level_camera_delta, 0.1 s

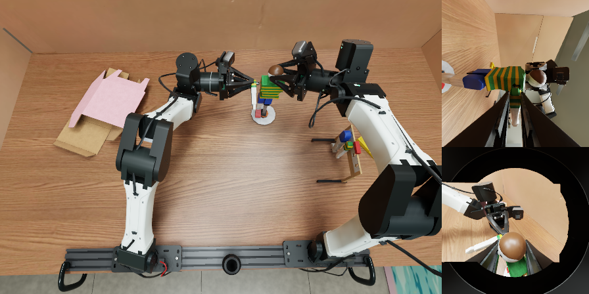R 151 543 414, -84 31 44, 47 1 89, 42. L 83 595 420, 100 -3 -4, -3 -100 1, 19. Camera 784, 0 94 35, 100 0 0

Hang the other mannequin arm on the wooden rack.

R500503501500501500528 L491493495501500500489
